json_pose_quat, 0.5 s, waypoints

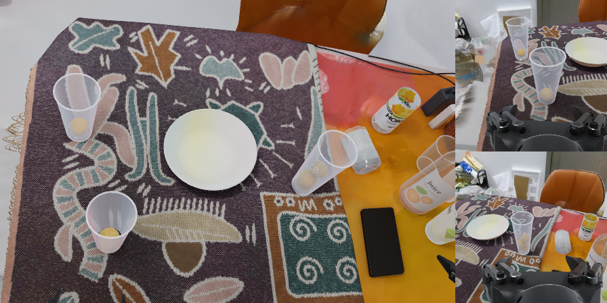R 293 -333 272, 78 21 -58, 27 -96 2, 89. L 293 210 122, 80 -12 -58, -16 -99 -2, 89. Camera 153 212 865, 44 -28 -85, -12 -96 25
{"right": {"position": [0.293, -0.333, 0.272], "rotation": [0.054, -0.881, -0.126, -0.452], "gripper": 0.089}, "left": {"position": [0.293, 0.210, 0.122], "rotation": [0.030, 0.886, -0.074, 0.456], "gripper": 0.089}}

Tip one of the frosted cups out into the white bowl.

{"right": {"position": [0.301, -0.337, 0.258], "rotation": [0.067, -0.878, -0.148, -0.451]}}
